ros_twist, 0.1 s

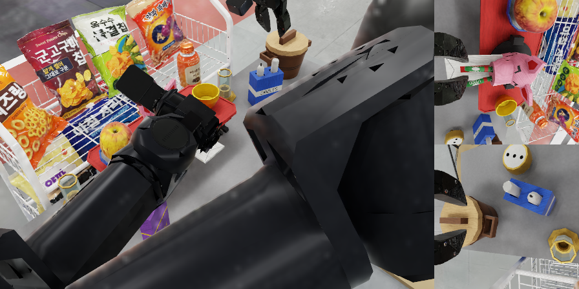R 478 -452 175, -2 -35 -94, 100 -7 0, 40. L 385 10 179, 45 -49 -75, -11 -86 50, 25. Camera -13 426 726, 44 -55 -71, -78 -62 0

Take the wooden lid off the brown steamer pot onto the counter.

right_twist: {linear: {x: 0.017, y: -0.219, z: -0.025}, angular: {x: -0.61, y: 0.06, z: 0.03}}
right_gripper: {position: 0.040}
left_twist: {linear: {x: 0.000, y: 0.000, z: 0.000}, angular: {x: 0.00, y: 0.00, z: 0.00}}
left_gripper: {position: 0.026}
